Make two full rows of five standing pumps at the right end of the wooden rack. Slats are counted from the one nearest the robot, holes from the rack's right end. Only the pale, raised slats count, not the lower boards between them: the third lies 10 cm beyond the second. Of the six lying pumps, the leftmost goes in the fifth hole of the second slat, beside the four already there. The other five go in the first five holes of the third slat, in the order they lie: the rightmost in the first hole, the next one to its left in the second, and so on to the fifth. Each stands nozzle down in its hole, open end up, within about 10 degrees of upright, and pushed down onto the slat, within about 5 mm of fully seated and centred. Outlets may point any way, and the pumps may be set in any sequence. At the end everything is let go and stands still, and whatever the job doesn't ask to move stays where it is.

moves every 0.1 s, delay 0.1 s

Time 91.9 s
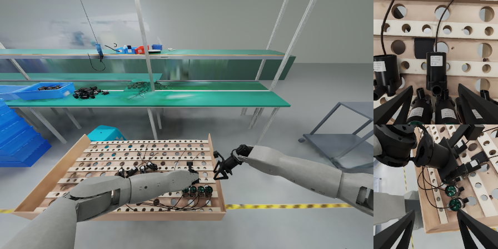C539 R538668338431569478524550583065e640594272 L504709354497591541600501504071e417615286 E500540

L501507502e505510492
L500508497
L500506495
L500502497
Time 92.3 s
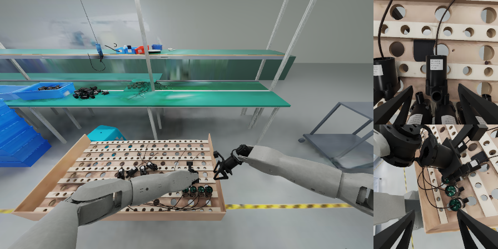C539 R538668338431569478524550583065e640594272 L503711355497591541600502504071e418617284 E500540

hold
hold
L501506503501500500500
L501513507
L501523510
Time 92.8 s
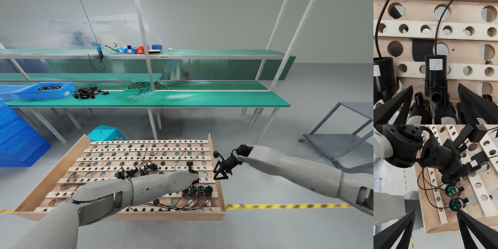C539 R538668338431569478524550583065e640594272 L504712356497591541600501504071e419617284 E500540

L501528510501500500500
L500525509e518515492
L500521507e516514491
L500514500499500500462
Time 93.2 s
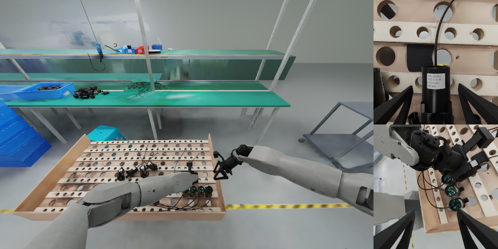C539 R538668338431569478524550583065e640594272 L503723362498590543600501504071e425621283 E500540

L500507496499500501462
L502499499500500500476
L500499499500500500489
L500499500500500500489
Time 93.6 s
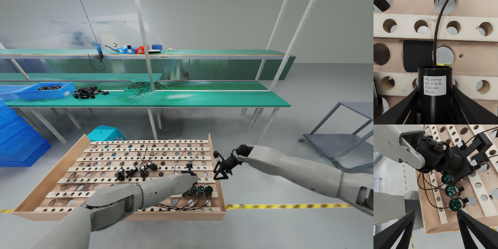C539 R538668338431569478524550583065e640594272 L503725360497591542600502504045e426623282 E500540

L500498500500500500489
L500483500
L500469499501501500490
L501471502
L497468506507503500490
Re500494503 L497464501511505501490
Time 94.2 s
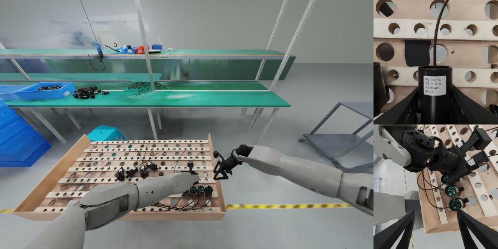C539 R538668338431569478524550583065e640593272 L505717359498590543600501502045e422621282 E500540

Re500493504 L499470498509505500490e480495493
R497497503 L499479496511505501490e484499490
R493496506 L499482496515507501490
R488497506 L502485488515510501490
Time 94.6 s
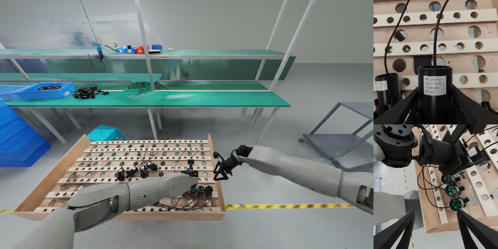C539 R537669339431569478524550583065e639593274 L505704359501579561600504493045e414619280 E500540

R485498506 L501485488515509501490
R482497507 L499482493516508501490e484508478
R481497509499499500500 L501480494517509501490e485512474
R481498510 L500481492517509501490
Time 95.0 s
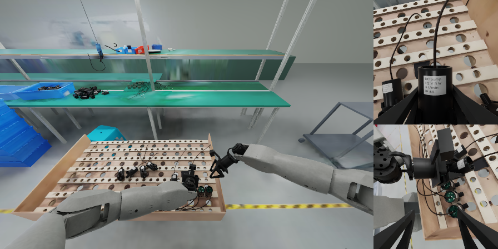C539 R531668342431569478523550583065e635594277 L506697357509563577598509481045e408620275 E500540

R480497510 L500490483515509501490
R480497508 L500488486515509501490e487508476
R480497508 L501481493516509501490e488511472
R480497509 L500480493517509501490
